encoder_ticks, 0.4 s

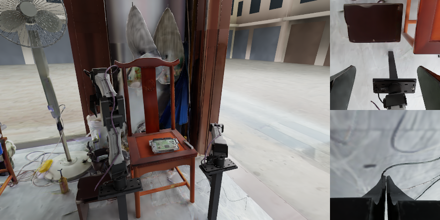R joints -28 180 73 25 -5 -31, 241 -413 48, 17 1 -99, 5 -100 0, 1. L joints 11 85 110 -88 5 9, 270 323 733, 46 -1 -89, 0 -100 1, 87. Camera -738 280 1094, 90 -28 -34, -30 -95 0
1725,4093,2877,2337,1991,1697,1,2173,3019,3302,1044,2109,2154,87

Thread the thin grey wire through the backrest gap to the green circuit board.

1726,4117,2899,2333,1991,1693,0,2173,3019,3302,1044,2109,2154,87
